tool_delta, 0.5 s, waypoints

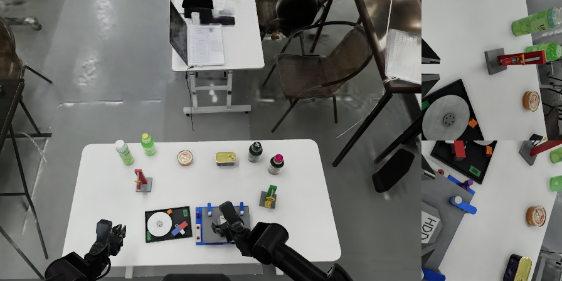R 44 1273 356, -31 76 56, 87 0 49, 70. L -361 1286 322, 19 67 72, 97 0 -26, 12. Camera 1437, 0 87 49, 100 0 0

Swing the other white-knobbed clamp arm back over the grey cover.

R498501497500500500501 L500500500500500500501
